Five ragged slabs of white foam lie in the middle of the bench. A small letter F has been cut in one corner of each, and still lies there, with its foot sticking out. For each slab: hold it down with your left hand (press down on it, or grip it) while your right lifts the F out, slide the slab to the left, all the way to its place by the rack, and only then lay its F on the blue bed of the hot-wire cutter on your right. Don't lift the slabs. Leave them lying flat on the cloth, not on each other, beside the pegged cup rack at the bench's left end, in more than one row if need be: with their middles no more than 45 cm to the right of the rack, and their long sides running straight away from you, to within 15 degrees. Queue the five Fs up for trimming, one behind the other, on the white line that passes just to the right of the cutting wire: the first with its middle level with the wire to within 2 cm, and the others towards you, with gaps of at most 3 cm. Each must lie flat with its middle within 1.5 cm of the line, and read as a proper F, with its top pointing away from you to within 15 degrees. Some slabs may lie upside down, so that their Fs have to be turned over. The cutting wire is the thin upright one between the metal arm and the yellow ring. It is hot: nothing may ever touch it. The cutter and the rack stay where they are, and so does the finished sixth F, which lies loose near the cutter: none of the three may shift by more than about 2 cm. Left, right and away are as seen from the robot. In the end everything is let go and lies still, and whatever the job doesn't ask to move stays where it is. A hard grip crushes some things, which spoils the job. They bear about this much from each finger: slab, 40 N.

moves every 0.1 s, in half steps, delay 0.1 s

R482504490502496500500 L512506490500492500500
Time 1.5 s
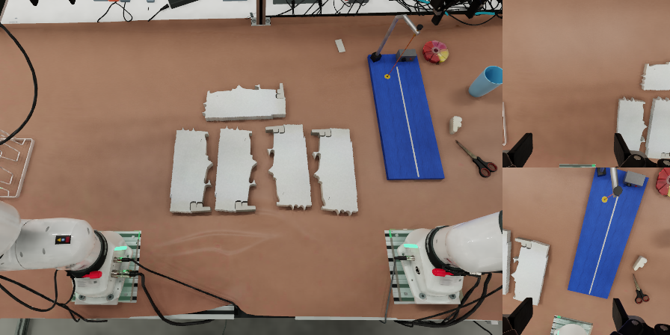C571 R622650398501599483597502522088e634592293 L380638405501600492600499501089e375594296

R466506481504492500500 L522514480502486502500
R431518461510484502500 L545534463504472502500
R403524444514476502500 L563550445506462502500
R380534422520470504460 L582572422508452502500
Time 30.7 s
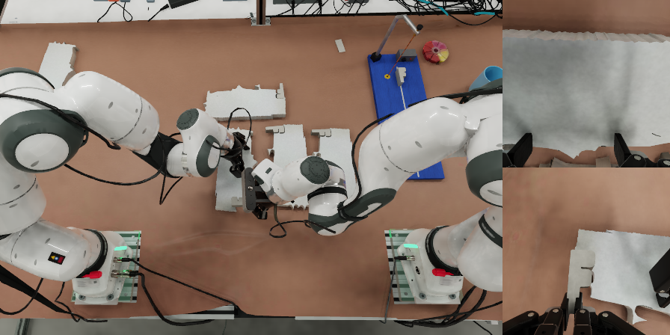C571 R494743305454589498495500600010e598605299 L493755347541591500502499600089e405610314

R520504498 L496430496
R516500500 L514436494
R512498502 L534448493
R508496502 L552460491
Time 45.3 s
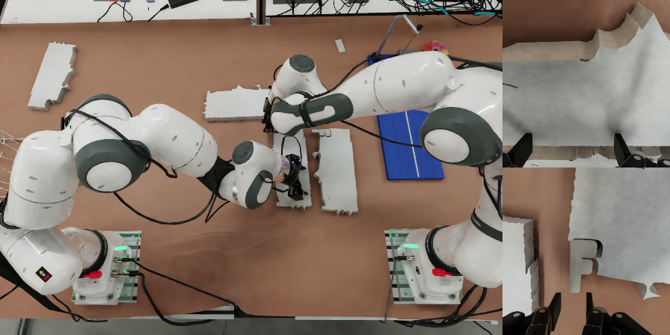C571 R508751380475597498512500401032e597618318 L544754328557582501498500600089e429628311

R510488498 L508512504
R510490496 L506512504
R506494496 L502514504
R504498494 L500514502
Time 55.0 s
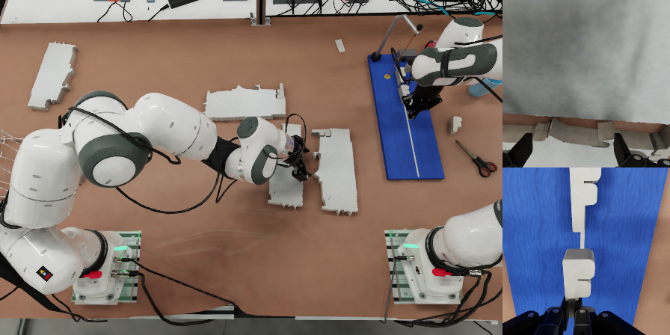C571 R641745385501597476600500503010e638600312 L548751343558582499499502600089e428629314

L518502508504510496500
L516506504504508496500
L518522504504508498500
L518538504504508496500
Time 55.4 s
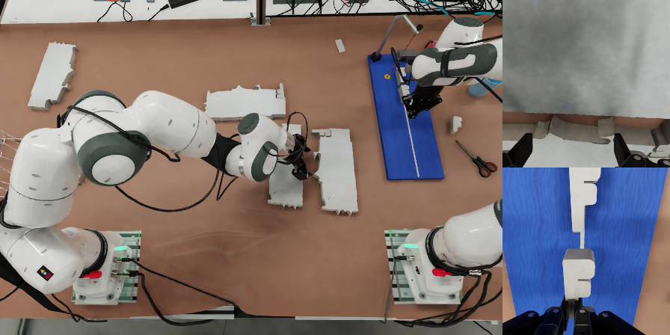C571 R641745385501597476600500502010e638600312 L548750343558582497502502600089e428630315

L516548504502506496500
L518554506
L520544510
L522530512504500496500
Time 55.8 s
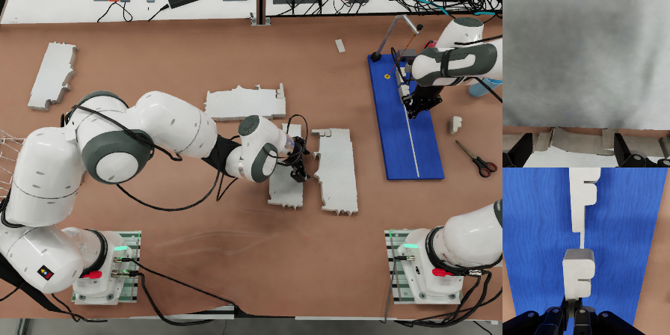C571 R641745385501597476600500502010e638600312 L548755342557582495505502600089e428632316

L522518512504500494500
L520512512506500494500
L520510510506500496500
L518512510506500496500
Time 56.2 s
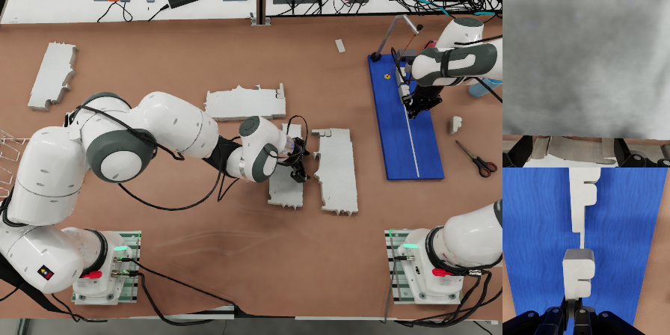C571 R641745385501597476600500502010e638600312 L548756342557582495505502600089e429634317

L516514508
L514514506
L494502504
L474488501498500502500
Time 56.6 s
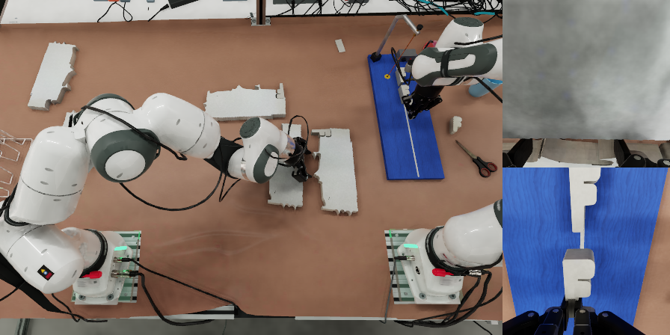C571 R641745385501597476600500502010e638600312 L550758344558581497505500600089e429636318

L440476505498498508500
L410472506498496512500
L366472503498494520500
L332470501497492526500
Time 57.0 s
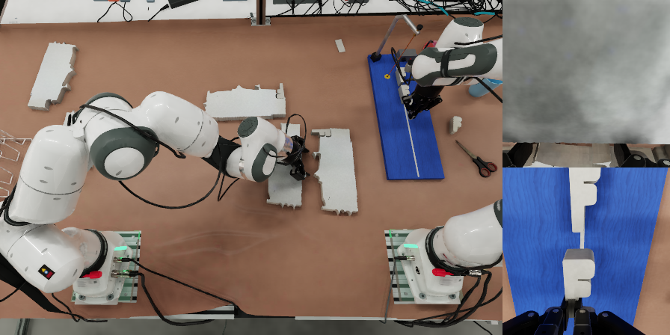C571 R641745385501597476600500502010e638600312 L547758346558582498504500600089e428635318

L298472496497490532500
L278474494497490536500
L266476485495492540500
L262476483495494540500
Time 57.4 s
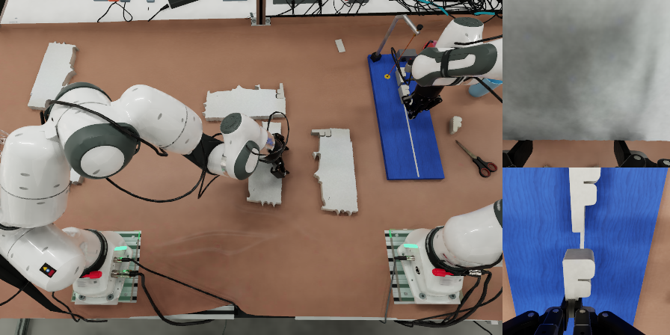C571 R641745385501597476600500502010e638600312 L526758348548588500503499600089e421624316

L262474481497496538500
L266474479499498538500
L270474475499506536500
L272474474501514536500
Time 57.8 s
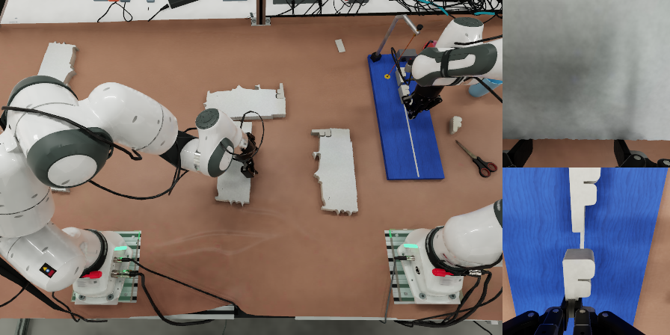C571 R641745385501597476600500502010e638600312 L497759348533594500504499600089e414612309

L274474478501520536500
L274474482501520534500
L276474490501516534500
L280474496501512532500
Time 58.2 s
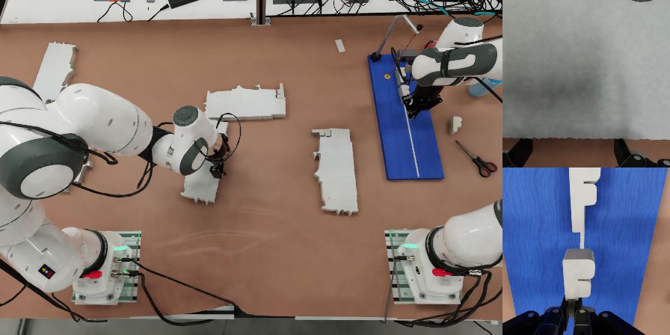C571 R641745385501597476600500502010e638600312 L469760347517599499515499599089e407604302

L284474502501506528500
L290474506502500524500
L294474506502494516500
L296474508500490508500
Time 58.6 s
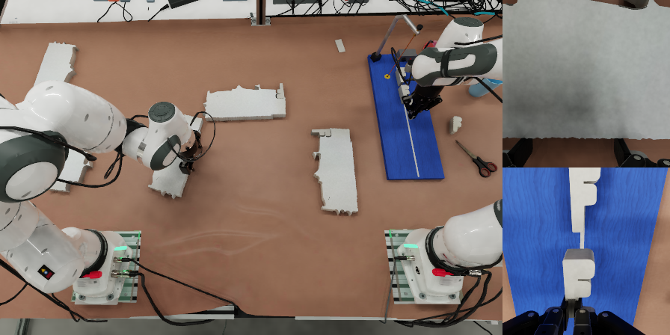C571 R641745385501597476600500502010e638600312 L441760352503600501521498598089e401600299

L298474512500482502500
L300474518500474500500
L318474512500470498500
L342476505498470498500
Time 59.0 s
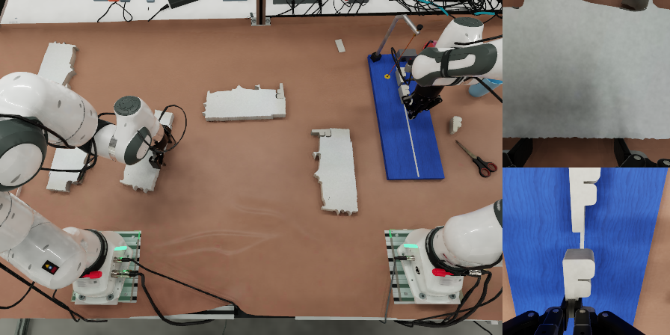C571 R641745385501597476600500502010e638600312 L413760358499600501516499599089e393598300

L382476496498474496500
L410476488500476496500
L446486481498482496500
L470498475498486496500
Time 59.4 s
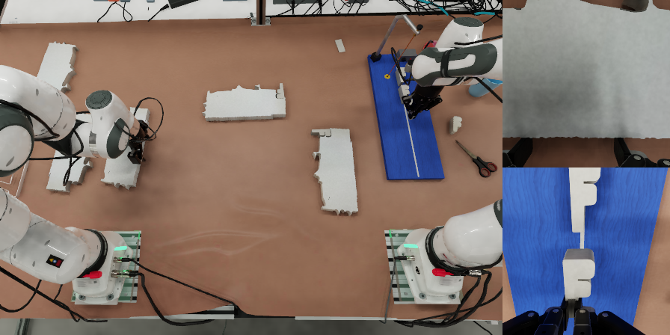C571 R641745385501597476600500502010e638600312 L395760361498600501507499600089e387597302

L483498474498490496500
L489498474498490496500
L489496474498490498500
L486496476498490498500
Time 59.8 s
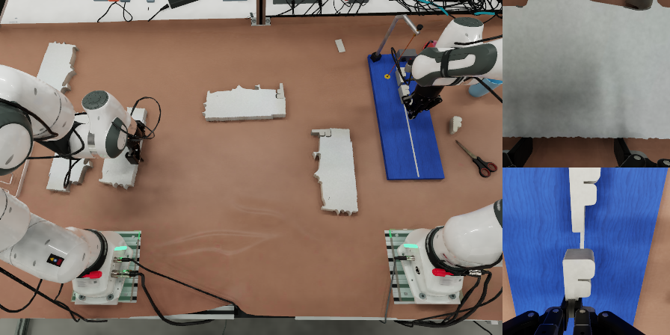C571 R641745385501597476600500502010e638600312 L394761361499600501505499600089e386597302

L484494478498490498500
L484494478498490498500
L486494480500492498500
L490492486
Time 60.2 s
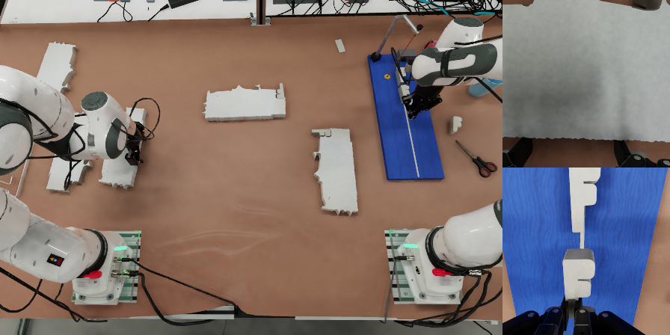C571 R641745385501597476600500502010e638600312 L393761360499600500503500600089e386597302

L496490492
L500488496
L504486500
L504488500
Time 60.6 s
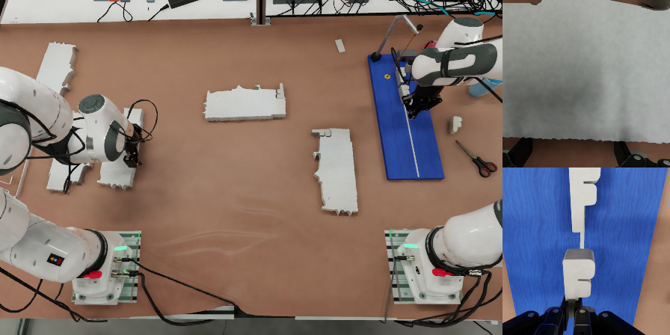C571 R641745385501597476600500502010e638600312 L392761358499600500501500600089e386597302

L502492500
hold
hold
L500504498
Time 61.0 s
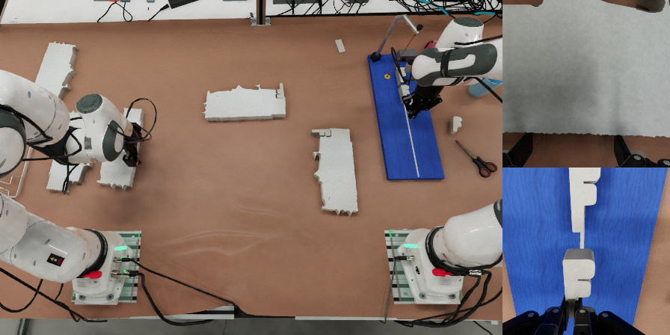C571 R641745385501597476600500502010e638600312 L392759358500600501501499600089e385596300

L500504498
L500504500
hold
L500504502
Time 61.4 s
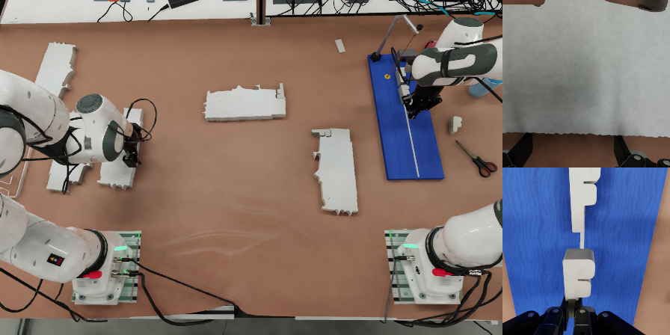C571 R641745385501597476600500502010e638601312 L392759358500600501501499600089e385596300

L500504504
L500504504
L500504504
R500520508 L510484504
R502538512 L522466502
R502550512 L530438503
R502554510 L536414503
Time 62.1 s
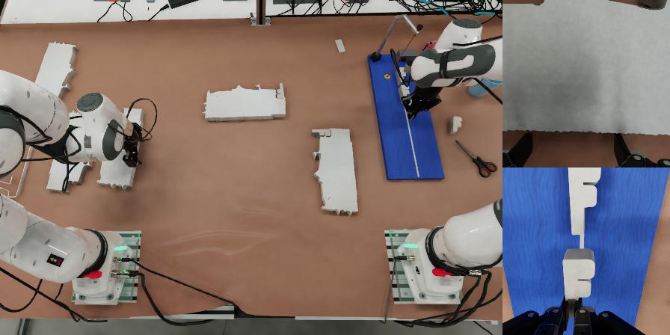C571 R641747385501597477600500502010e639601313 L393759358500600499502501600089e385595298

R500538510 L548408509502508500500
R500522510 L558410513502518500500
R500506510 L583424528502534500500
R500498510 L605438540502548502500
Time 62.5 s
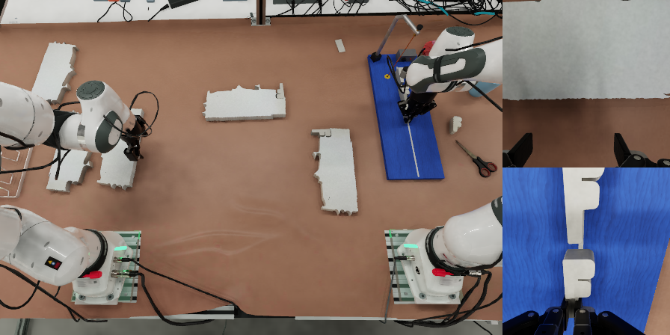C571 R641754385501597476600500502010e639604318 L400747360501600499508501600089e382592289

R500502508 L635458555502564502500
R500502506 L653474563502574502500
R500502506498500500522 L661492571502580504500
R500502504498500500522 L663510577500582506500
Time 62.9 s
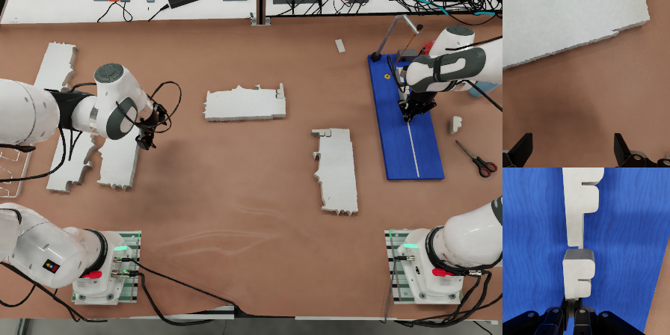C571 R641754386501597476600500502010e639604318 L418738366502600500538499593089e384592287

R500494504498500500522 L664524581500582506500
R500488502498500500513 L664530585500582506500
R500450492 L664532585500582506500
R500412478 L666530587500584506500
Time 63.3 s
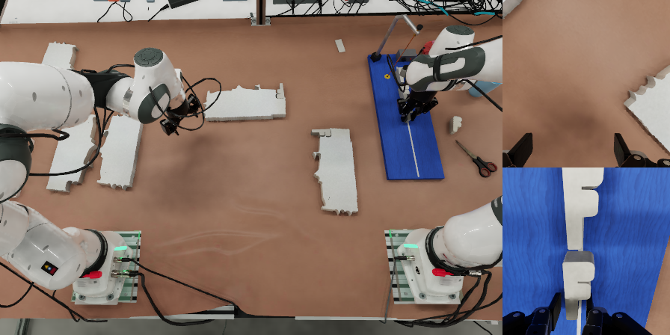C571 R641754387501597477600500502032e639604318 L442737375503600500572498569089e393596296

R486402476498488502500 L666532587500584506500
R472402477500478504500 L668536587502584506500
R444418479502456508500 L654548581502574506500
R422438476502440510500 L641562573502566506500
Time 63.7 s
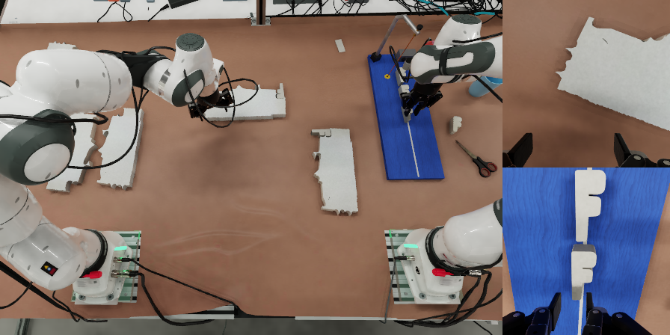C571 R640744388501597477600500507032e638601313 L465737385502600499594498533089e403605307

R400458478502424512500 L611578560502552504500
R388470480502414514500 L589586550502540504500
R384478486502406514500 L557584535502526504500
R384484492502404514500 L534578525502514504500
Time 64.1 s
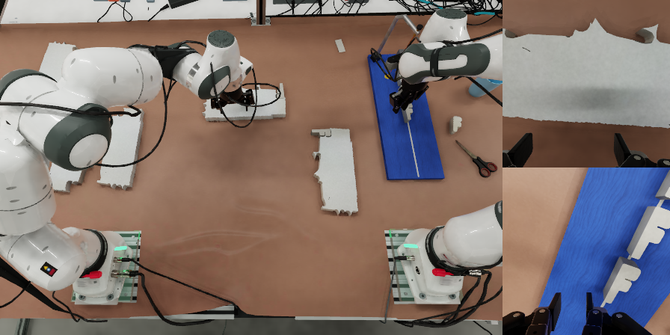C571 R625738388503598480591506542032e635599309 L481745392502600499600498508089e411616317

R388486502504404514500 L520562514504508504500
R388486512504404514500 L514550510504504504500
R388488524504404514500 L514540510506504504500
R385494530504404512500 L514536510506504502500
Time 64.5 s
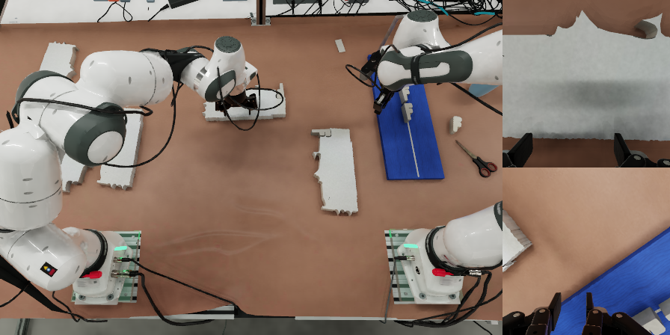C571 R608737388505598483560511579032e631599308 L482753394501600497600499504089e414622321

R383500538504404512500 L514536510506504502500
R381506540502404512500 L516540510506502502500
R379508544500402512500 L516536510506502502500
R379508548500402512500 L516530512508502502500
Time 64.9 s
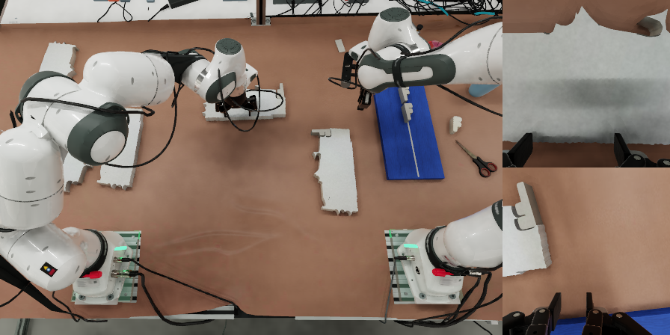C571 R591736392506599488516511598032e628601311 L482755393500600497600500504089e415623321

R379506552500402512500 L516526512508502502500
R381506554500404510500 L514522510508502502500
R381504556500404508500 L514520510506502502500
R379504556498404508500 L514520510506502502500
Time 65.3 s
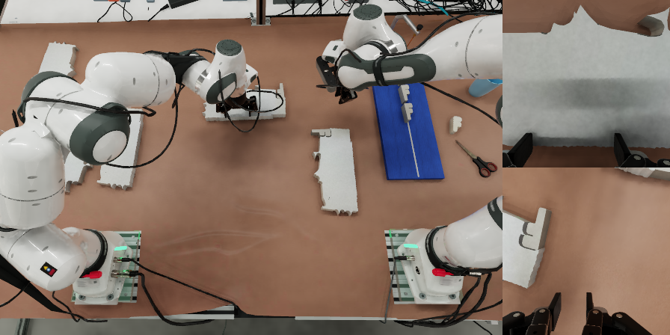C571 R574736400504600493468508594032e624606318 L483756394500600497600500503089e415624322

R379504558498402506500 L512520508
R379504560498402506500 L510518506
R379506566498402504500 L506518502
R377506568498404504500 L504516500
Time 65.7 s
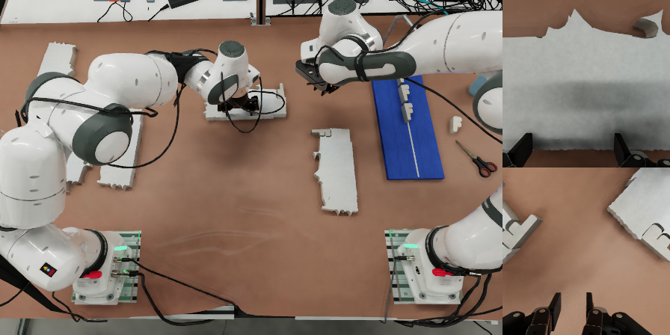C571 R557736408502600497427504568032e620614326 L484756395500600499600500502089e416625322

R375512572498404502500 L500516500
R373518573500404502500 L500516498
R383534568500412502500 L500516498
R393548562500420502500 L500516498
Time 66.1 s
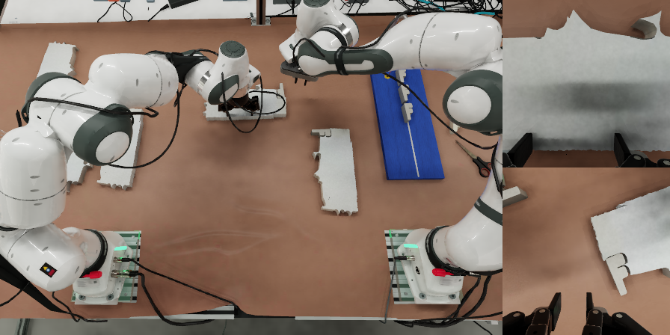C571 R540737419501600500404501527032e614627334 L484756395500600500600500502089e416625322

R415562550498438500500 L500516498
R431570541498450500500 L500516498
R453562525498468500500 L500516498
R468550511498480498500 L500516498
